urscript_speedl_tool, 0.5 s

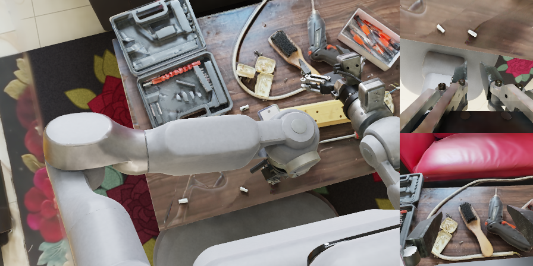R 268 1079 334, -28 59 76, 94 0 35, 88. L 184 1131 57, 8 98 -19, 91 0 42, 18. Camera 1274, 0 99 14, 100 0 0

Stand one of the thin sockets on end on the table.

speedl(in_tool([0.000, 0.000, 0.000, 0.00, 0.00, 0.00]), a=5) # right
rq_move(0) # right
speedl(in_tool([0.012, -0.002, 0.038, -0.08, -0.24, -0.26]), a=5) # left
rq_move(205) # left
